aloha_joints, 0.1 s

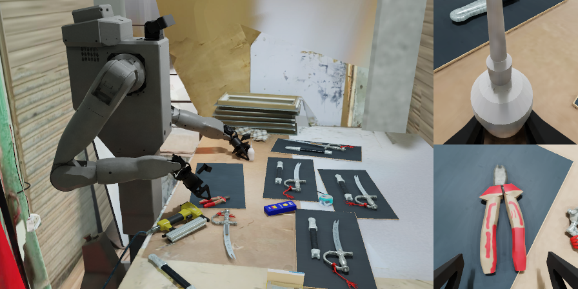R joints 35 -13 17 126 14 -50 19, 307 -73 62, 52 34 -79, 55 -83 0, 79. L joints -13 41 7 -72 20 -4 53, 492 502 13, 66 -57 -50, -65 -76 1, 36. Camera 540 -1752 914, -10 93 -34, 99 11 0
[-0.222, 0.710, 0.118, -1.261, 0.345, -0.069, 0.921, 0.40, 0.606, -0.235, 0.297, 2.206, 0.249, -0.866, 0.328, 0.88]

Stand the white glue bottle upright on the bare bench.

[-0.223, 0.711, 0.114, -1.267, 0.336, -0.055, 0.913, 0.00, 0.608, -0.229, 0.305, 2.206, 0.254, -0.876, 0.330, 0.89]
